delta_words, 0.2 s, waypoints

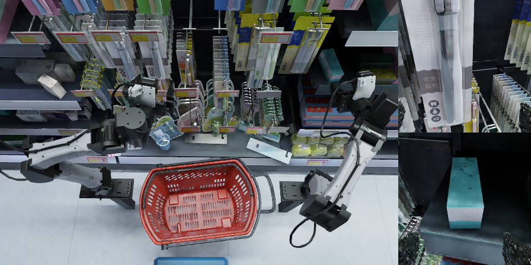R 452 849 523, -15 35 92, 99 1 15, 72. L -142 723 468, 20 4 98, 98 3 -20, 94. Camera 1607, -2 92 39, 100 2 0

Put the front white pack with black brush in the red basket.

R close 1 L left 3 up 13 tipaway 2 ccw 3 tipright 1
